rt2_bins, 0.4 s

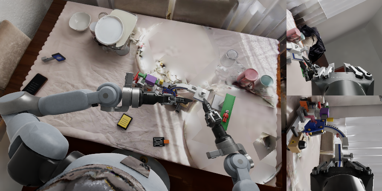R 467 -134 202, 69 73 -3, 4 0 100, 19. L 375 -58 357, 43 -90 -6, -33 -22 92, 28. Camera 100 -12 1011, 31 16 -94, 46 -89 0

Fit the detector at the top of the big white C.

0 126 130 126 128 128 128 255 128 128 128 128 128 128 183
